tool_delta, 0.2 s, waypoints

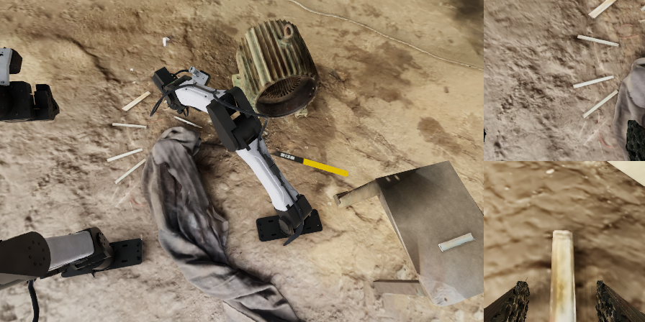R -73 765 630, 39 63 67, 87 0 -50, 48. L -391 458 310, -9 89 45, 99 1 17, 94. Camera 778, 9 90 42, 100 -10 0

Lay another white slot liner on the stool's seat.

R494502500500496499458 L500500500
